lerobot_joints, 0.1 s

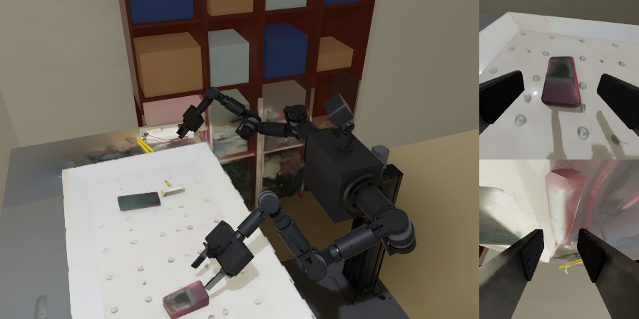R joints 163 -41 87 38 44 -81 -37, 569 -820 41, 68 1 -74, -2 100 -1, 38. L joints -152 -95 124 -85 5 102 -40, 725 323 220, 77 14 -62, 19 -98 0, 86. Torso joints 498. Base. Head -17 40. Camera 891 1180 1241, -26 -78 -56, -95 32 0
{"right_j1.pos": 162.8, "right_j2.pos": -40.8, "right_j3.pos": 86.9, "right_j4.pos": 38.1, "right_j5.pos": 43.8, "right_j6.pos": -81.4, "right_j7.pos": -36.6, "right_grip.pos": 44, "left_j1.pos": -152.3, "left_j2.pos": -95.5, "left_j3.pos": 124.0, "left_j4.pos": -84.8, "left_j5.pos": 5.1, "left_j6.pos": 101.8, "left_j7.pos": -40.2, "left_grip.pos": 100, "t1.pos": 498.5, "forward.pos": 0.0, "left.pos": 0.0, "turn_left.pos": 0.0, "pan.pos": -17.0, "tilt.pos": 40.1}

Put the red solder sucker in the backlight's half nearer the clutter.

{"right_j1.pos": 162.8, "right_j2.pos": -40.9, "right_j3.pos": 86.3, "right_j4.pos": 36.8, "right_j5.pos": 44.6, "right_j6.pos": -79.5, "right_j7.pos": -37.6, "right_grip.pos": 43, "left_j1.pos": -152.3, "left_j2.pos": -95.5, "left_j3.pos": 124.0, "left_j4.pos": -84.8, "left_j5.pos": 5.1, "left_j6.pos": 101.8, "left_j7.pos": -40.2, "left_grip.pos": 100, "t1.pos": 498.5, "forward.pos": 0.0, "left.pos": 0.0, "turn_left.pos": -0.1, "pan.pos": -17.0, "tilt.pos": 40.0}
